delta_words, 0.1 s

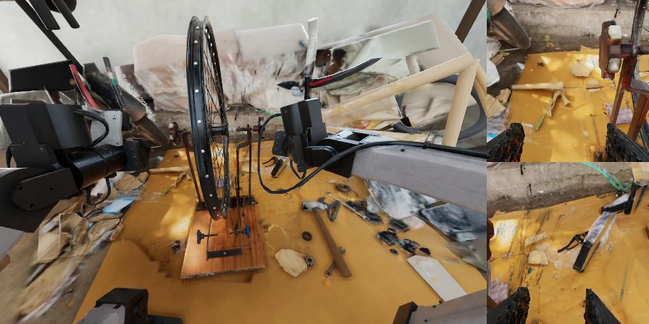R 129 213 463, 5 31 95, 98 17 -11, 39. L -287 172 371, -10 25 96, 99 6 9, 57. Camera 556, -2 52 85, 100 4 0

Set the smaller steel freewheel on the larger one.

R right 55 down 54 near 4 tipnear 12 cw 8 tipright 3 close 1 L right 5 up 18 tipaway 4 cw 1 tipright 3 close 1
